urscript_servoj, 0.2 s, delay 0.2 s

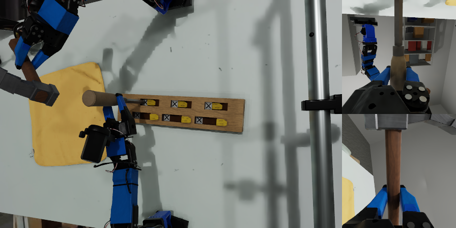R joints 41 -26 -4 29 -15, 168 -100 357, 60 80 2, 24 -21 95, 17. L joints -21 11 12 -20 93, 93 -32 175, 24 -97 -5, 97 24 -1, 29. Camera -273 -21 699, 38 2 -93, -92 -3 -38
servoj([0.7166, -0.4605, -0.0721, 0.5109, -0.2672]) # right
rq_move(218) # right
servoj([-0.3664, 0.1944, 0.2033, -0.3434, 1.6218]) # left
rq_move(191) # left

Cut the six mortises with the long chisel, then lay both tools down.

servoj([0.7166, -0.4516, -0.0743, 0.5183, -0.2678]) # right
rq_move(255) # right
servoj([-0.3443, 0.1724, 0.2081, -0.3647, 1.6157]) # left
rq_move(255) # left
